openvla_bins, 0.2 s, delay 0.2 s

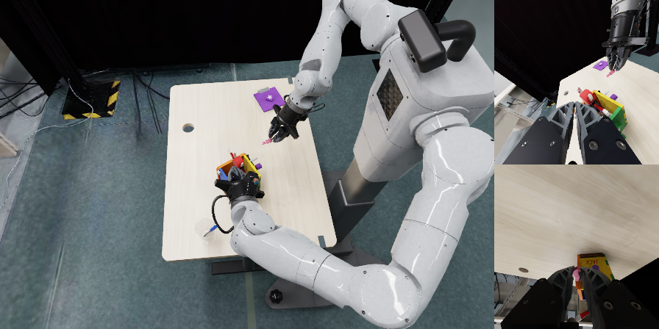R 87 -93 1122, -43 61 66, 43 78 -45, 13. L -37 16 951, -18 -58 79, 88 27 40, 0. Camera 1071, 0 -50 -86

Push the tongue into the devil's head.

120 135 115 127 125 126 0 127 132 137 126 129 134 0
